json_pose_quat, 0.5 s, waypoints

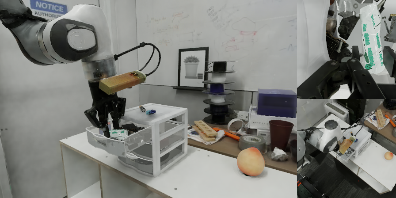R 563 29 138, 13 1 -99, -99 -2 -14, 36. Camera 230 -414 339, 74 64 -19, 65 -76 -4
{"arm": {"position": [0.563, 0.029, 0.138], "rotation": [0.050, -0.714, 0.697, -0.046], "gripper": 0.036}}

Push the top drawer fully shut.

{"arm": {"position": [0.548, 0.027, 0.183], "rotation": [0.059, -0.714, 0.695, -0.056]}}
